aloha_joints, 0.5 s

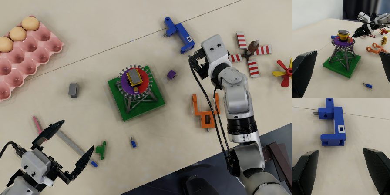R joints -45 -14 -18 13 -15 51 27, 424 -206 56, 82 10 -56, 17 -98 7, 56. L joints -13 52 16 -10 -50 19 -57, 283 161 194, 51 -86 -5, -86 -51 0, 81. Camera 141 53 829, 26 -9 -96, -33 -94 0
[-0.228, 0.915, 0.278, -0.181, -0.867, 0.325, -0.990, 1.00, -0.791, -0.237, -0.320, 0.221, -0.265, 0.896, 0.475, 0.69]

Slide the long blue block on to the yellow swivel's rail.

[-0.228, 0.915, 0.278, -0.181, -0.867, 0.325, -0.990, 1.00, -0.789, -0.216, -0.371, 0.353, -0.220, 0.708, 0.462, 0.69]
